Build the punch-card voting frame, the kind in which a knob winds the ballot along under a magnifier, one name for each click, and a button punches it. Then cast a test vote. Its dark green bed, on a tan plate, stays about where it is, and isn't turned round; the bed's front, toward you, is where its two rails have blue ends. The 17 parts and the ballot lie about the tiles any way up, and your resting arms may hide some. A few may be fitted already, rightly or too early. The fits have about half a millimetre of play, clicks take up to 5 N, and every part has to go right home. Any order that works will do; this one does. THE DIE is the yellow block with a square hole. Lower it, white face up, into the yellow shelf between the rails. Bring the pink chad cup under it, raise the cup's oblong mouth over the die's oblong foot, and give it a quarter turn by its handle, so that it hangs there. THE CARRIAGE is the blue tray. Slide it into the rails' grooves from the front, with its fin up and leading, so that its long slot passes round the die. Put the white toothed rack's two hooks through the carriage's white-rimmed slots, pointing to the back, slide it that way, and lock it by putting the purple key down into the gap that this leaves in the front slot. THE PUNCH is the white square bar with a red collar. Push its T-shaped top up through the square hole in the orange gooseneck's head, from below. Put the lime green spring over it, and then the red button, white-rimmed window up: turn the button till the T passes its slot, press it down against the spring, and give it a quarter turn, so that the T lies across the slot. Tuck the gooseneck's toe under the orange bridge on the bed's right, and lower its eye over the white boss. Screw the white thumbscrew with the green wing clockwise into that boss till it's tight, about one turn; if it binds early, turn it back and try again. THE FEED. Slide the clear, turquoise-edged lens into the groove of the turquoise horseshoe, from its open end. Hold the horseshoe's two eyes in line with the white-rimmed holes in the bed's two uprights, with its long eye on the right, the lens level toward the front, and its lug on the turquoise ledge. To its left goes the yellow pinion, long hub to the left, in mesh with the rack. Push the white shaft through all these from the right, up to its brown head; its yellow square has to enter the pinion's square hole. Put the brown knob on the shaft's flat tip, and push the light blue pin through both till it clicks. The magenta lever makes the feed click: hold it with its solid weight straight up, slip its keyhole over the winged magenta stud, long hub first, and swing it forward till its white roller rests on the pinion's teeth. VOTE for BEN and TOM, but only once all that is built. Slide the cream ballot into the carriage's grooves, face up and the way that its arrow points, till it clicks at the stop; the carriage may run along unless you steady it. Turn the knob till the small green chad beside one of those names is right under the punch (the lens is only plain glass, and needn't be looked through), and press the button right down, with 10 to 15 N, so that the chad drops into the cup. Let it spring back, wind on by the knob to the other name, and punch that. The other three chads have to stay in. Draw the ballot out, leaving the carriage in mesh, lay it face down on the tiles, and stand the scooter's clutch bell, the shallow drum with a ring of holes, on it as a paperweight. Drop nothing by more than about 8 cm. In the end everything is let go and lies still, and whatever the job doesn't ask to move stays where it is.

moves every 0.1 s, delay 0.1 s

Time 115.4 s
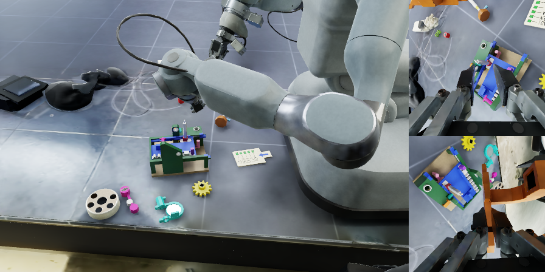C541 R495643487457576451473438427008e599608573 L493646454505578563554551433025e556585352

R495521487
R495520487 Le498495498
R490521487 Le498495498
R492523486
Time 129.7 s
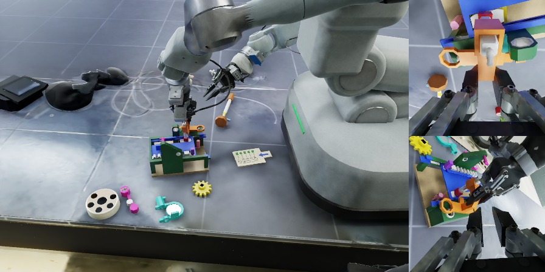C541 R499672504430543443440422515016e632602560 L478691491507596528400506503016e504563409

L500502499
hold
hold
L500501499500498500490
L499501499500497500490
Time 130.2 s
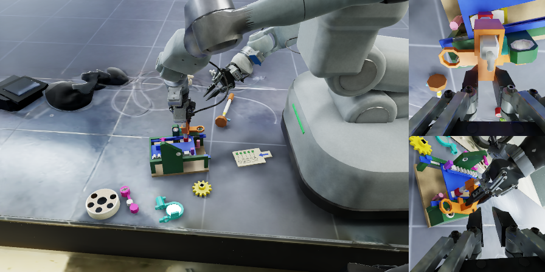C541 R499672504430543443440422515016e632602560 L477691491507596528400506502016e505564409

L499501498500496500490
L499501498499495501490
L499501498499495501490
L498501499500494500490
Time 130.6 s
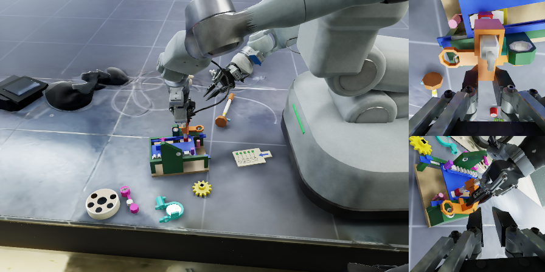C541 R499672504430543443440422515016e632602560 L477691490504596528400506496016e505565408

L497501500500493500490
L497501500500494500490
L497501500500495501490
L496501500500495501490
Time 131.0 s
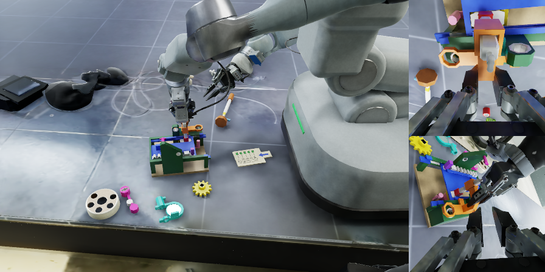C541 R499672504430543443440422515016e632602560 L476691490502596528401506487016e506567406

L495501500500495501490
L494501500500495501490
L497501500500498502490
L498502500500499503490e498496502
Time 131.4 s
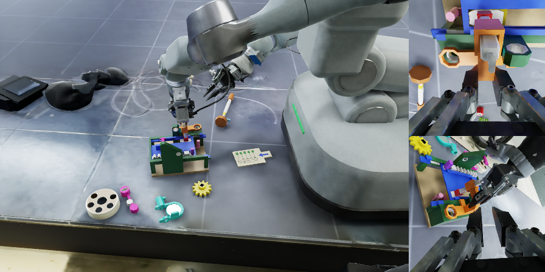C541 R499672504430543443440422515016e632602560 L475691490499596528402504482016e506567405

L500502500499500503490e498495502
L501502499499501504490
L501503500499500504490
L501503500500500504490
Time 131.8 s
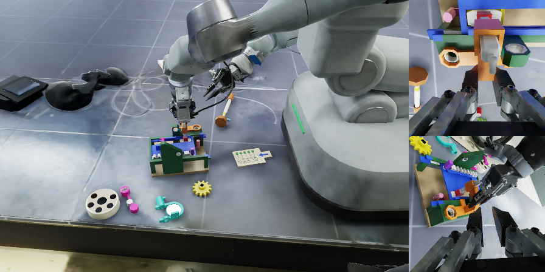C541 R499672504430543443440422515016e632602560 L475691491495596527402500482016e506567405

L500502500
Le498497502
Le498496504
hold
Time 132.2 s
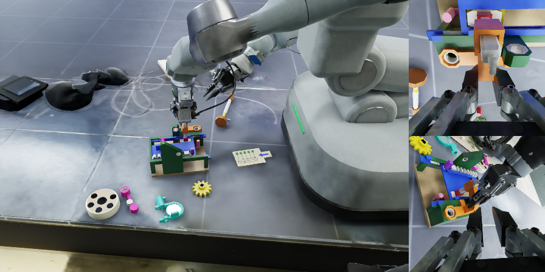C541 R499672504430543443440422515016e632602560 L475691491493596528402498482016e506566405

hold
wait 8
L500502500500500500514
L500502500500500500509
L500501499499500500507
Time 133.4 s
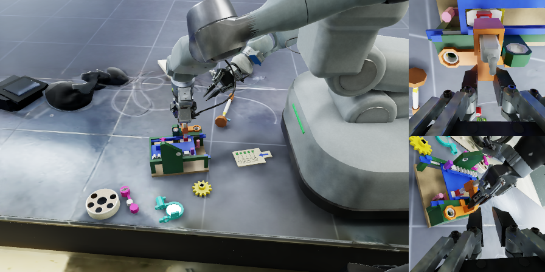C541 R499672504430543443440422515016e632602560 L475692491493596528402498482024e506566406

hold
hold
hold
L500495498
L500490497
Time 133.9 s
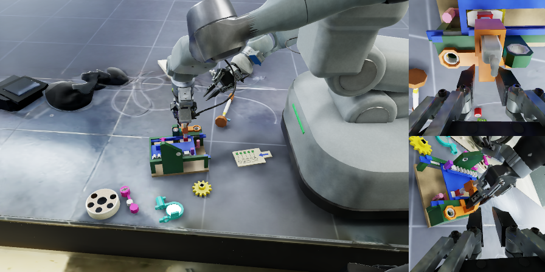C541 R499672504430543443440422515016e632602560 L475691490493596527402498482025e506565405

L501479495
L502470494
L501478498
L503492502e497489500
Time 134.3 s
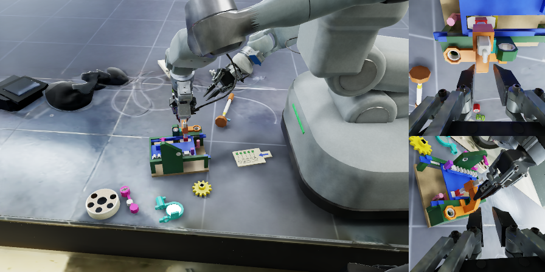C541 R499672504430543443440422515016e632602560 L475683488493596527402498481025e505560402

L503499502e498493503
hold
hold
hold
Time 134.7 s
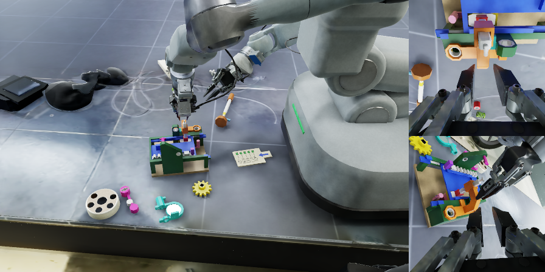C541 R499672504430543443440422515016e632601561 L475683488493596527402498482025e504559402

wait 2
R504499505503498499500
R508498511506497498500
R511499522511494496500
R513502529514492495500
R509503535514493496500
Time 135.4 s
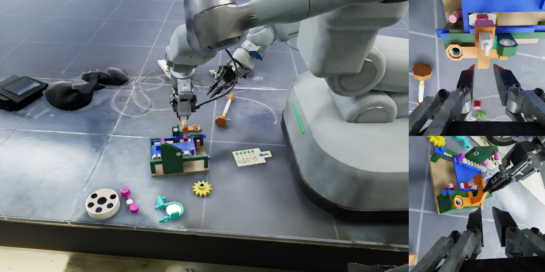C541 R503673513438555444435424498016e631597568 L475683488493596527402498482025e504559402

R509506533511493496500
R508507533510494496500
R508509535510495497500
R509510535509495497500
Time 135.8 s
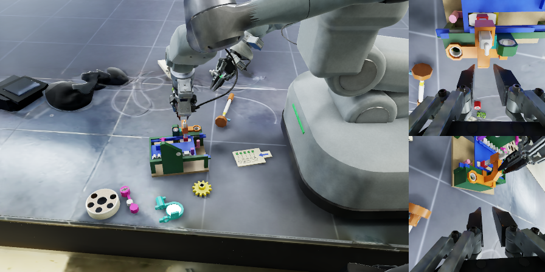C541 R506675527445566448432429481016e628590578 L475683488493596527402498482025e504558402

R509512536509495496500
R506508524506497497500e493487517
R506508524505498498509e493486517
R508511529506496497509
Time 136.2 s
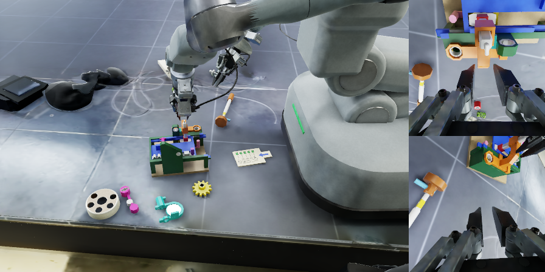C541 R508677538451573452431434470018e626585584 L475683488493596527402498482025e504558402

R509513536508496497507
R505508526505498498500
R507508524505498498507e492485515
R507510531506496498506e488481519
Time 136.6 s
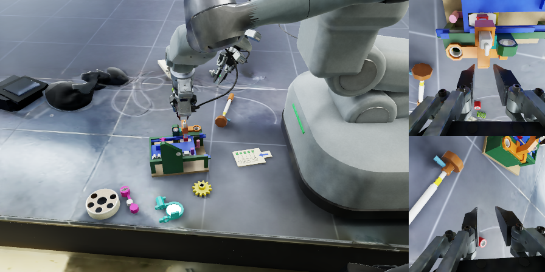C541 R510681549455578456431438461027e623580590 L475683488493596527402498482025e504558402

R509513536507496497500
R507511525505498497500
R506509524505498497506
R507510530506497498506e486482516
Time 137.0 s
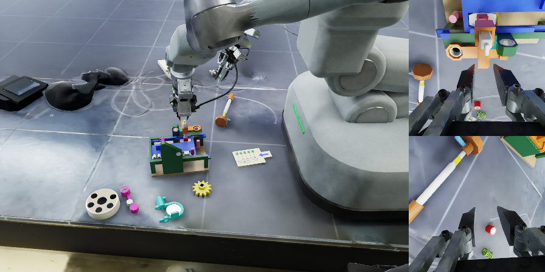C541 R512684560460583461431444453032e619574595 L475683488493596527402498482025e504558402

R507512537507496498505e483479518
R508511525505497497500
R508511524505498497507
R507511529506497497506
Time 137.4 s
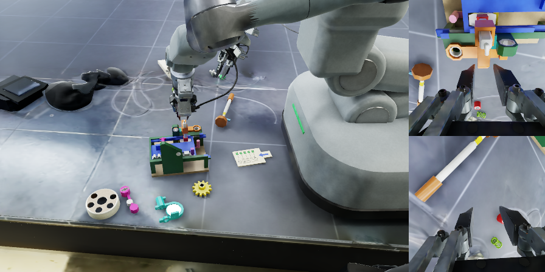C541 R514688574464587467432451445039e613568601 L475683488493596527402498482025e504558402

R507512536507496497500e482483513
R504508524505498498500e483483513
R506509526506498498506
R508512529506496497506
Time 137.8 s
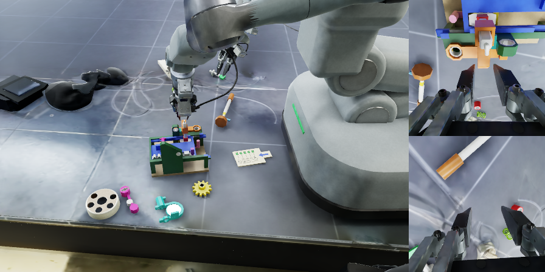C541 R516692585468591473434458438044e607564604 L475683488493596527402498482025e504558402

R508513536507496497505
R504508525505498498500e485490507
R505509524506497497500e483490507
R506512530508495497500
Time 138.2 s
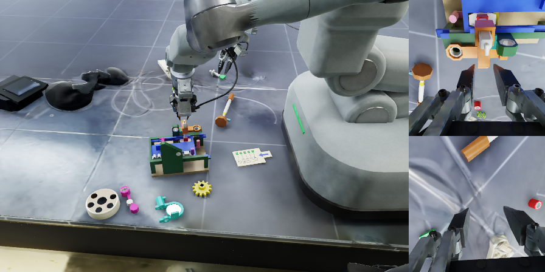C541 R517695595472594479436465432047e604563605 L475683488493596527402498482025e504558402

R507514535508496497500
R506509524505498498500
R504510524507497497500e488498503
R506513528509495496500e486501502
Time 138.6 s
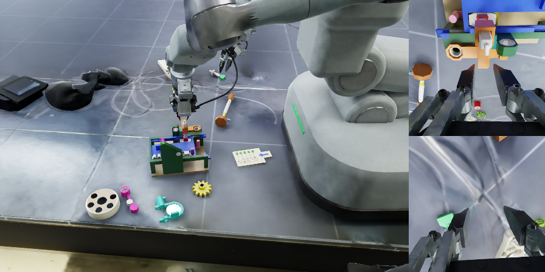C541 R519699605476596487439475425047e600563606 L475683488493596527402498482025e504558402

R505512531510495497500
R504509520506497498500
R503509514506497497500
R502509514507496497500
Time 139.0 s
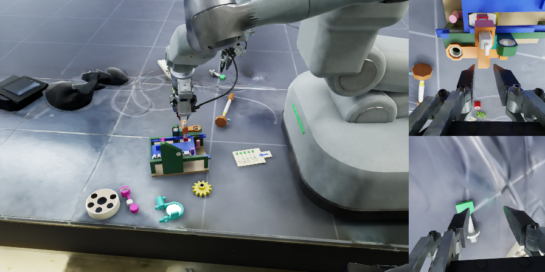C541 R520703616481598498444488418047e596565606 L475683488493596527402498482025e504558402

R502509511506496497500e491504500
R503508510506497497500e491502501
R501506510505497498500
R500503505
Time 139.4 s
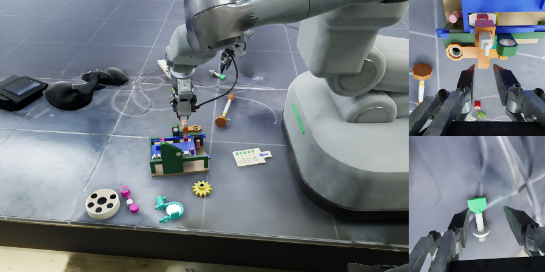C541 R520706619484599505447496415047e594567606 L475683488493596527402498482025e504558402

R501504503502499499500
R501506503503499499500
R501508502503499499500
R501508504503499499500e494503499
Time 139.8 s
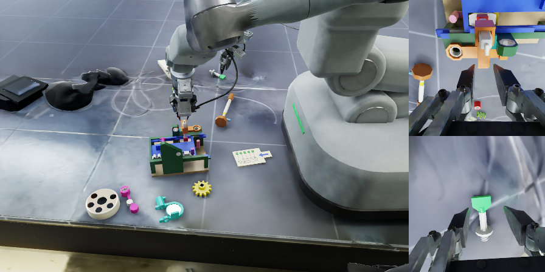C541 R520708620485599508449500414047e593568605 L475683488493596527402498482025e504558402

R500505503e493500501
R501502503
hold
hold
